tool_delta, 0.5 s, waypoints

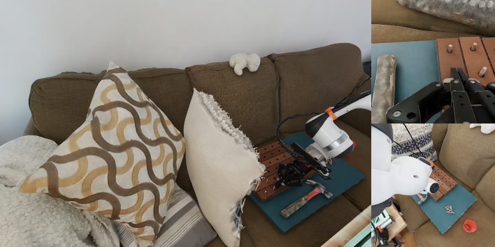R 432 792 633, -74 57 -34, -42 -1 91, 4. Camera 880, 3 60 80, 100 -5 0

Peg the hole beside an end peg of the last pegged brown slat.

R500500500502499499515
